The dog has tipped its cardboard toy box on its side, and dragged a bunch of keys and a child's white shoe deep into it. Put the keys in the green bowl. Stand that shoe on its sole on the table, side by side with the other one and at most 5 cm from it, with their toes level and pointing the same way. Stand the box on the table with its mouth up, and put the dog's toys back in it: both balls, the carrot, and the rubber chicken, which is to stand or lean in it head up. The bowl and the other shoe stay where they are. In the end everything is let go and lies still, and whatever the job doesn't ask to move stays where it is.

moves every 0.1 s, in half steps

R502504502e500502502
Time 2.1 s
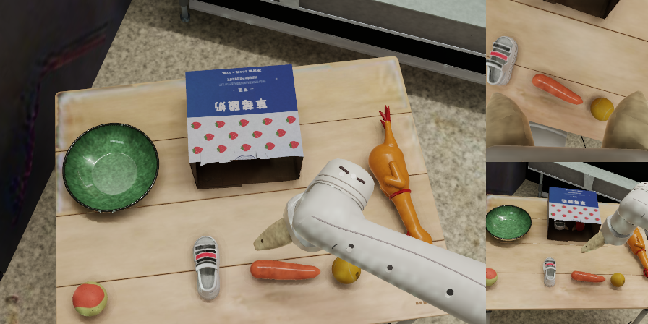C568 R524771328490598515592504539150e601683256

R505514509503504494500e497504510
R509528520508510489500e493510521
R509542524510512485500e489514531
R510552530515514484500e484518538
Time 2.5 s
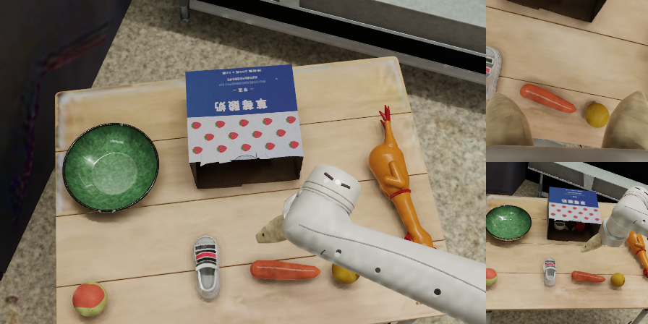C568 R526777333499597523595494531150e599685260

R508556538519514483500e481522546
R504558543523516483500e476526551
R499556548529516484500e469528558
R490554551533514485500e464530561
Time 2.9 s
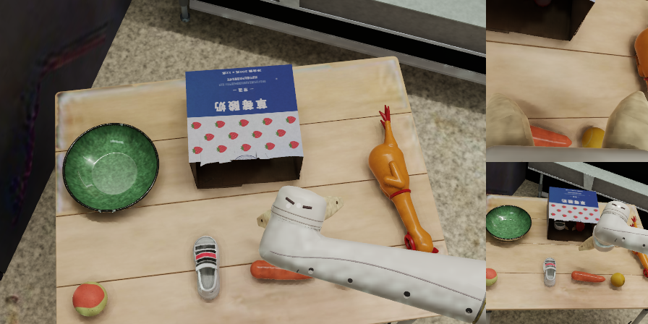C568 R528787343515590541596478514150e594690270

R478548551536512489500e460532563
R464540547539506494500e456534562
R455534544541504498500e454532560
R442528538542500504500e450534559
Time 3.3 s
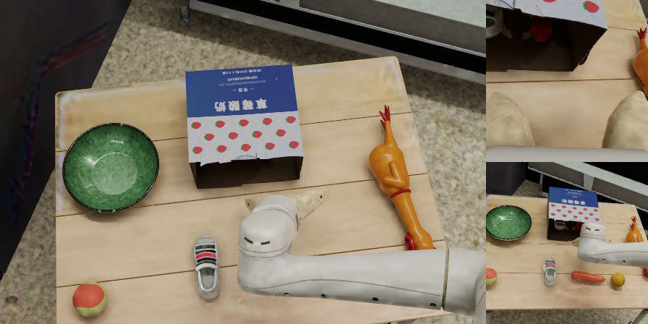C568 R521794354520573565596474500150e585697282

R430522532541496508500e449532555
R424516521538492514500e450530551
R419512512536488518500e451528545
R419510502530486519500e453528541
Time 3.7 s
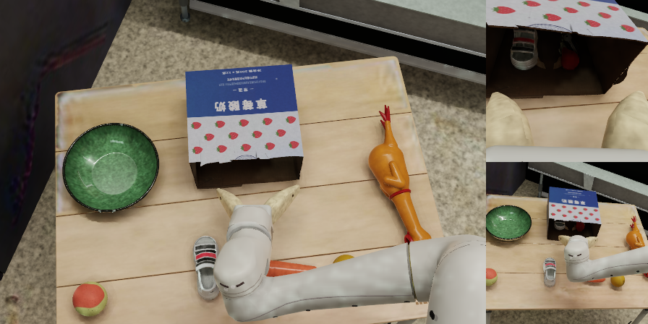C568 R505796359509553584599486498150e576702292

R422508494526486518500e454526535
R431504489522486517500e459522530
R442504485516488515500e468516523
R457504487510490512500e475512516
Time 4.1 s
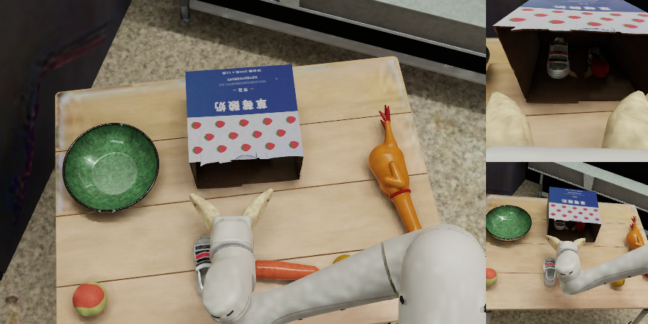C568 R493796357496540591600498505150e569706298

R473504492505494507500e486506510
R490504497e495504503
R496502497
hold
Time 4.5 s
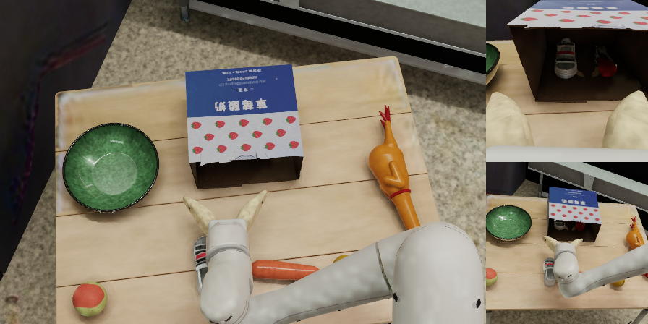C568 R490796357493539592600500507150e567707299

hold
hold
R499504506500498500460
R498506514500498500460
R500508524500500500460
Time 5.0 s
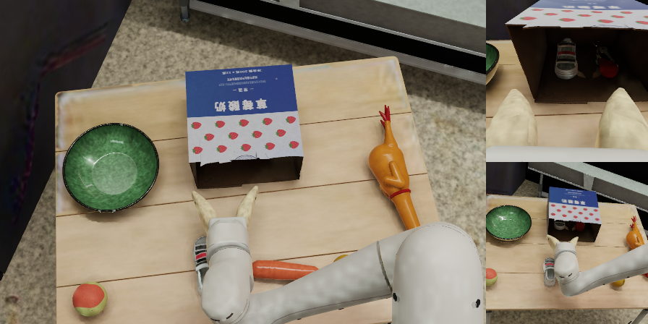C568 R490797358493539592600500508110e567707299

R498508528500500500460
R498510528500500500473
R498510528500500500489
R498510528
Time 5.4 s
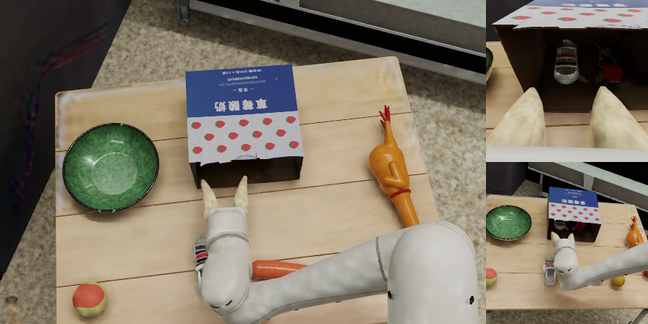C568 R490799364493539592600501508077e566708300

R498508528
R499506522
R499508522
R498508526
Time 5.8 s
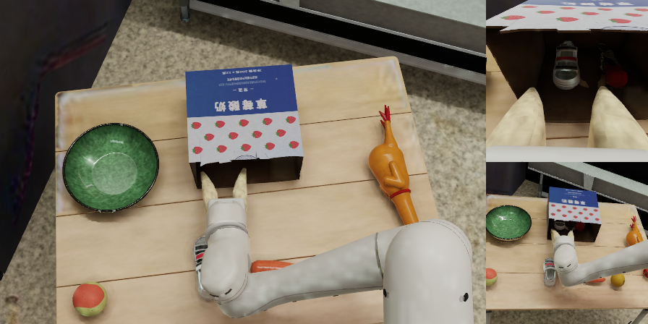C568 R489800369493539592600501508077e565709301

R498510528
R498508528
R498510528
R499508530
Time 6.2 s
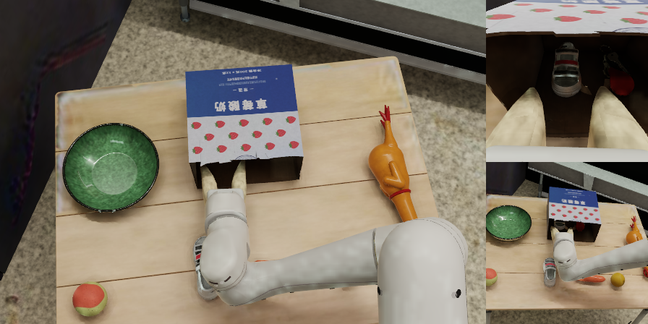C568 R489802375493539592600501508077e564710302

R499508522
R499506522
R498508524
R498508526
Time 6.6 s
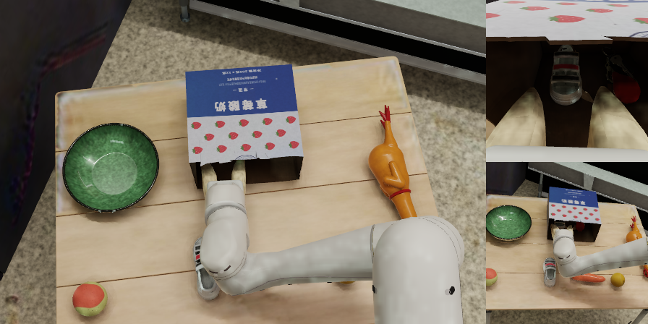C568 R489803379493539592600501508077e563711302

R499508522
R499506520
R499506520
R497506518
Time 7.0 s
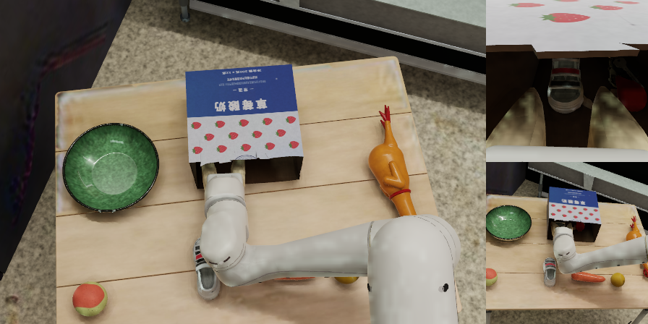C568 R488804383493539592600501508077e561712303

R498506516
R500504514
R500504510
R498504510
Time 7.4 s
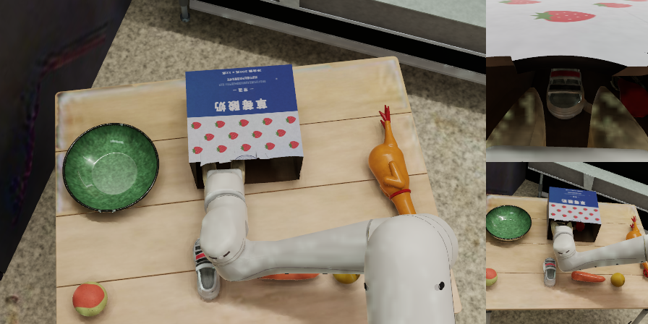C568 R488805386493539592600501508077e561712304

R498504510
R498502510
R500504510
R498504510
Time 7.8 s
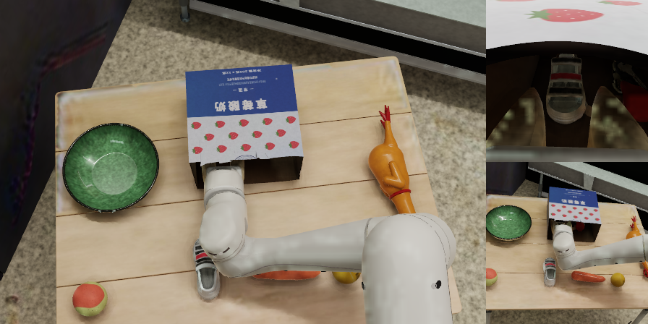C568 R488805388493539592600501508077e560713304

R499504508
R499502504500500498460
R500500502500500498460
R500500502500500500460
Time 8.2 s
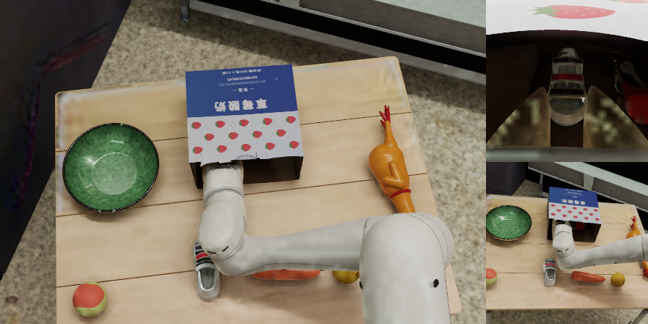C568 R488806388493539592600500508053e559713304

R502500502500500500460
R502500502500500500460
R502500500500500500460
R503490496
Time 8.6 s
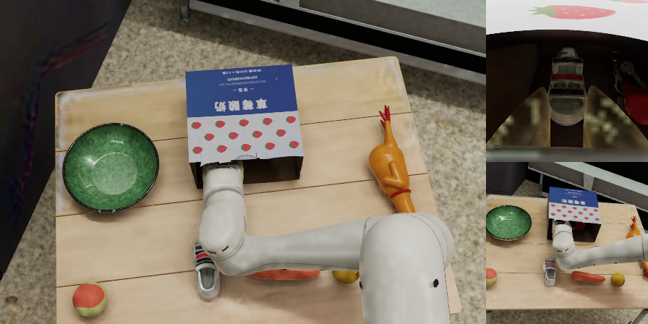C568 R488806388493539592600500508053e559713304

R502480490
R501482492
R498490498
hold
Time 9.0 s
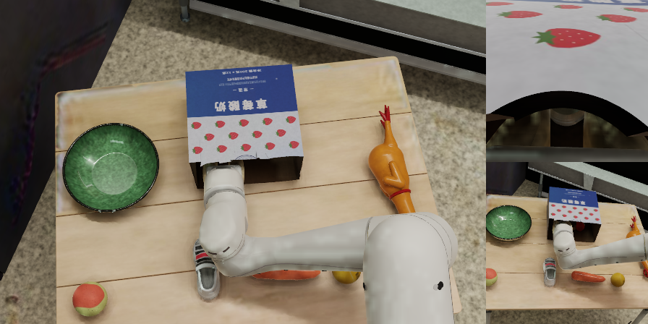C568 R488804387493539592600500508053e561711303

hold
R498494488500498500490e507494495
R498482457496492501490e527478484
R499468417492484501490e550460465
R503454385492478499490e566444449
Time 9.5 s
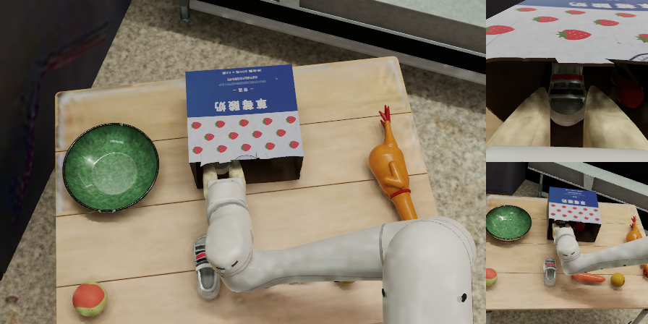C568 R487800375485543589599500516053e567705299

R507448363492476497490e572436438
R512446354495474495490e571434432
R517452363497474493490e563440431
R519466388499480494490e550450441
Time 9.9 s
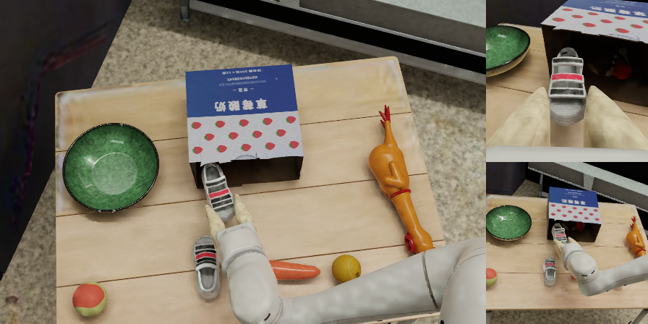C568 R490791346471547583594497534053e580694287

R515478431499488496490e530470462
R506490475e513488484
R501496496
hold
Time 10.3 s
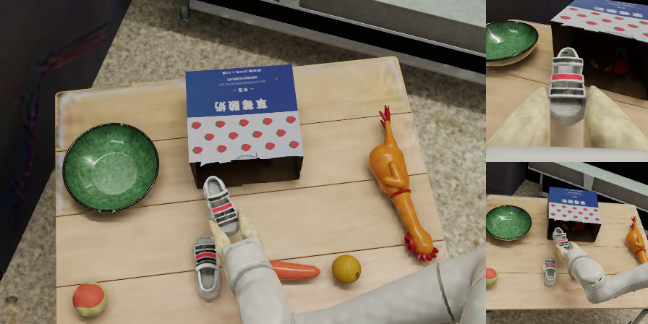C568 R491789340469548582593496537053e581691284

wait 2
R437512486500482502490e474514526
R306540446499444506490e413542578
R218562396497418508490e359564612
R270558392497430506490e371556590
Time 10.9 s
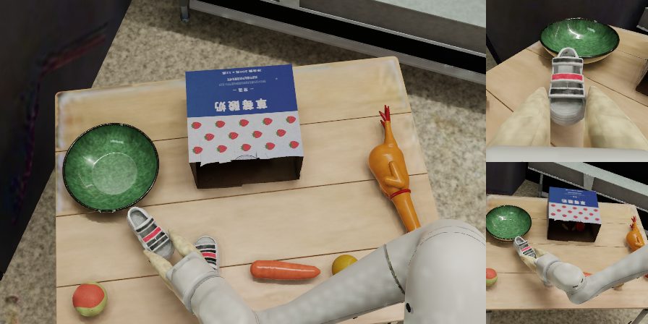C568 R453796326437546563571500571053e567698296

R399532444498468502490e433526540
R483512491
R501502504
R501500504
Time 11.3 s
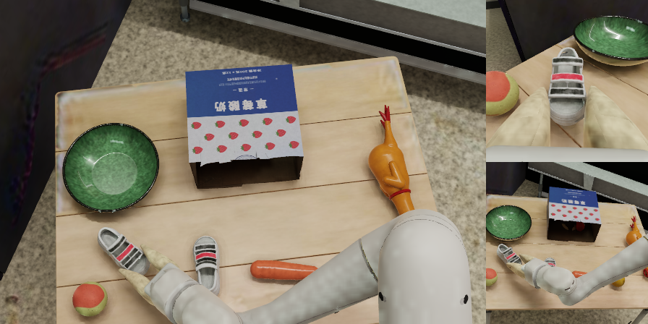C568 R445799322432547557564501577053e560700300

R501500504
R501500504
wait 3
R500508500
R500514500
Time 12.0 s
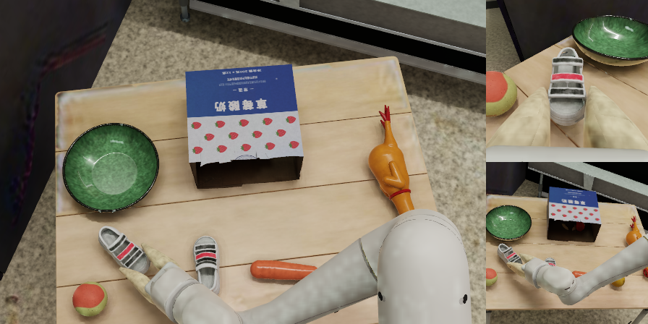C568 R445799322432547557564501576053e560701300

R500518498
R500514500
R500514500
R500512500
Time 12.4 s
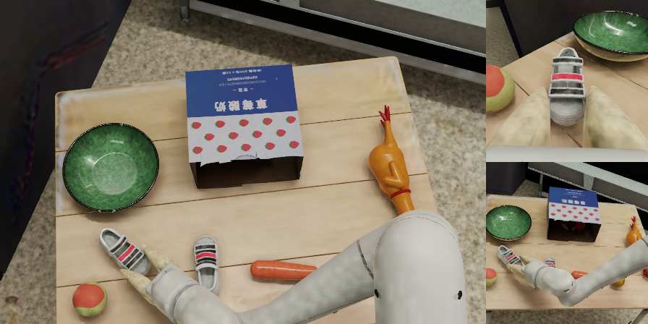C568 R445802322432547557564501577053e560703301

R500514500
R500512500
R500510500
R500510500e510522502
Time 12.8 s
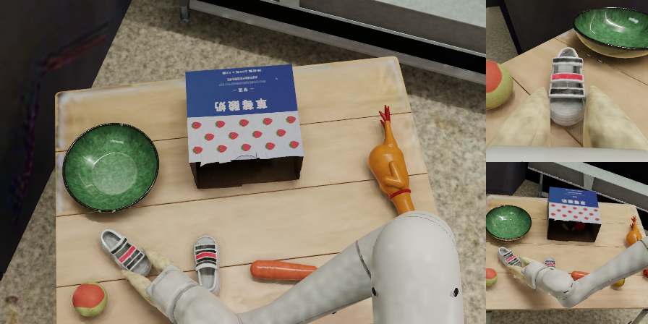C568 R445804322432547557564500577053e559706302

R500508500e510522500
R502504498500502500522
R500500498500500500522
R500500498500500500518
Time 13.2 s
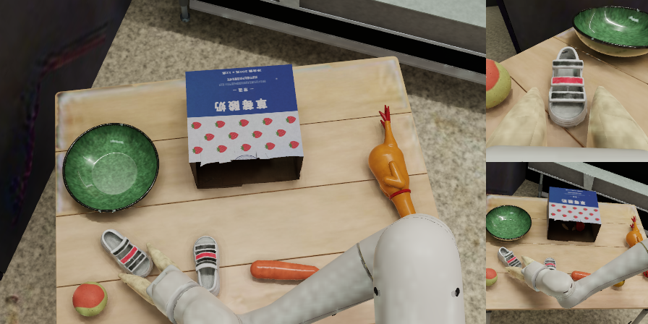C568 R445805323432547557565500576072e560708302

hold
hold
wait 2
R505492493
R512482490
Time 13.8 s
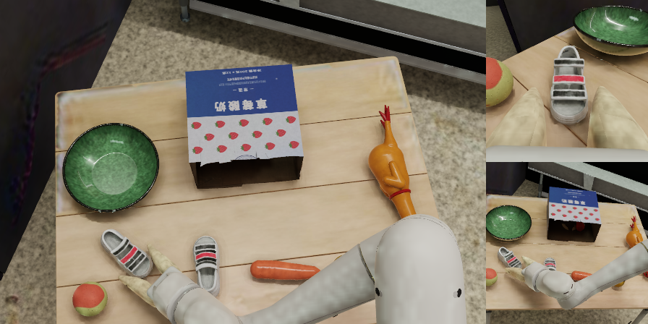C568 R446804321433547557565500576073e561707302

R509482495
R504492501
hold
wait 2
R515480508499508504500e516492490
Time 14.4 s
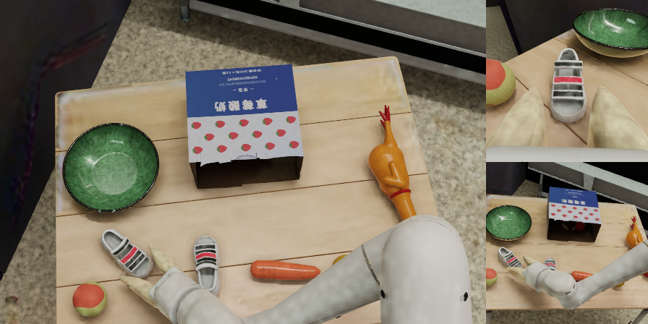C568 R447802321433547558565501576073e563705300

R545448525499524508500e543482472
R552440528499526508500e550480465
R528464514501512506500e529488480
R508490503
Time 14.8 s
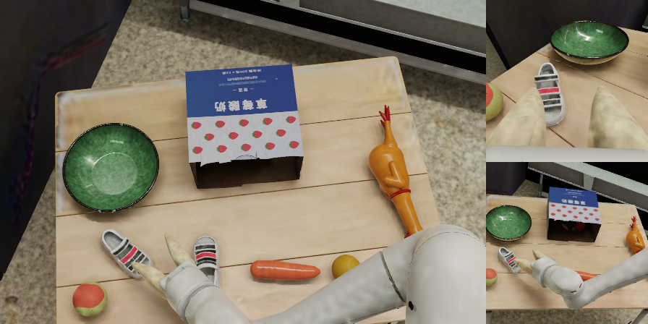C568 R454794325438544566574504567073e570703296

hold
hold
hold
R559508564502524500500e526510490
R711522684506576499500e587536461
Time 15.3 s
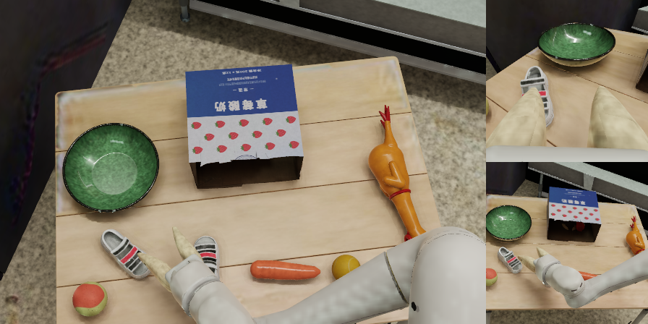C568 R464794335448542575583503556073e573704294

R684522647504562499500e576532463
R752532636507572497500e591538447
R761524621509574497500e583540448
R674524563503546496500e556524462
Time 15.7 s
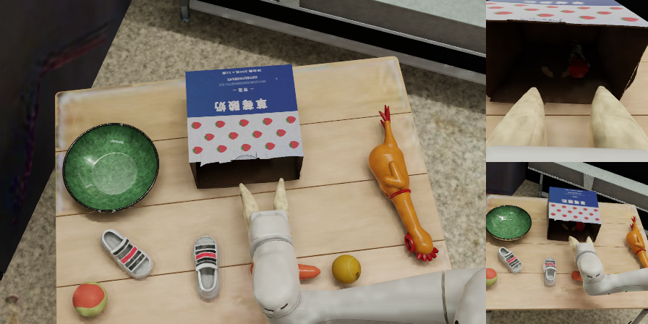C568 R511799362491539592600500510073e589711285

R537506510500510500500
R498500500
hold
hold
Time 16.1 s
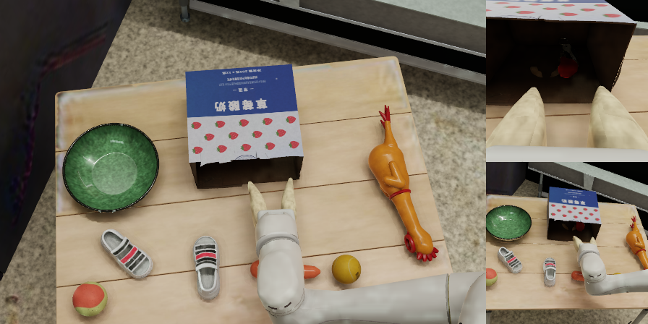C568 R514800362493539592600500507073e591712284

hold
R494502511
R490506523
R486510526
R488510524
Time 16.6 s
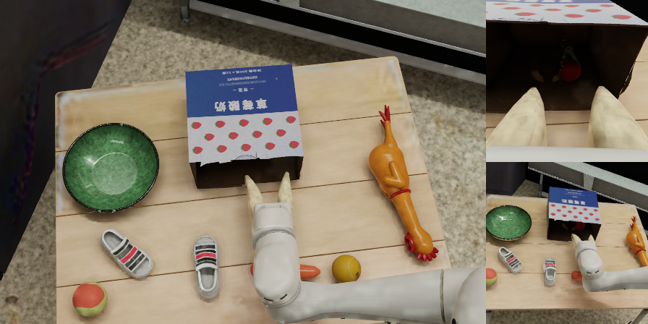C568 R512800367493539592600500507073e589713286

R491508517
R495508517
R498510524
R498508528e484492514
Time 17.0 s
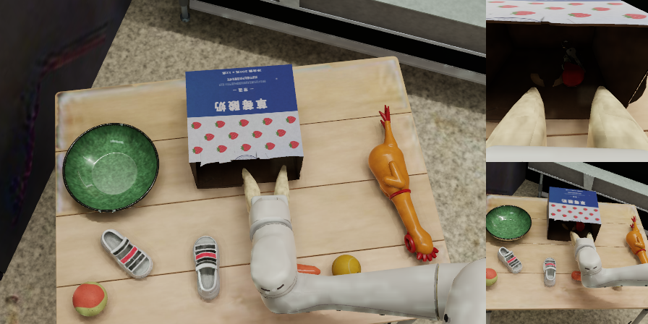C568 R511802371493539592600500507073e587714288

R498510528e482492513
R497508530
R500506524
R498508524
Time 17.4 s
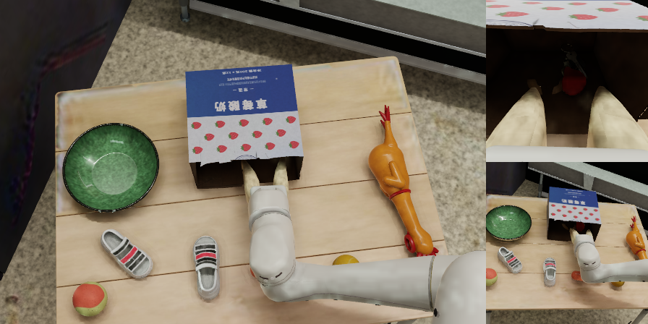C568 R510803377493538592600500507073e584714290

R498510526
R498512526
R500512526
R498510528
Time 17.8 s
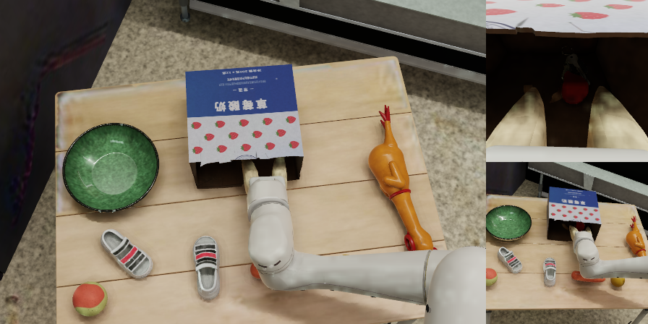C568 R510804382493538592600500507073e582715292

R498508524e484494512
R499510522e484494512
R499508522
R499506522
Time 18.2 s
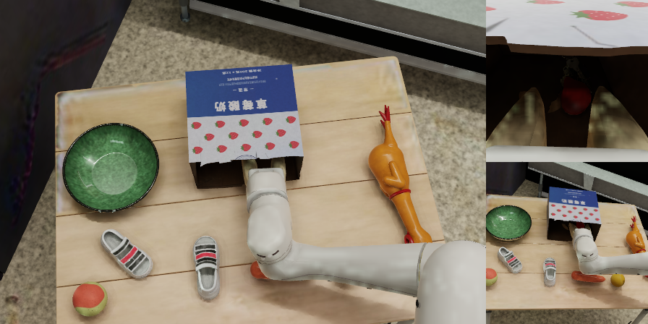C568 R509805387493538592600500508073e579715294

R499508520
R499508518
R500508514
R500506512
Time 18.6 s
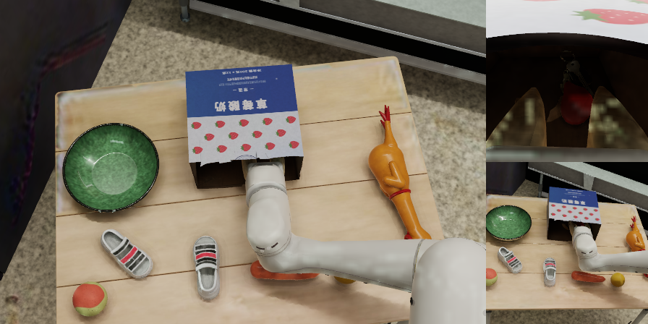C568 R509806390493538592600500507073e578715295

R500506512
R500506512
R500506510
R501508506
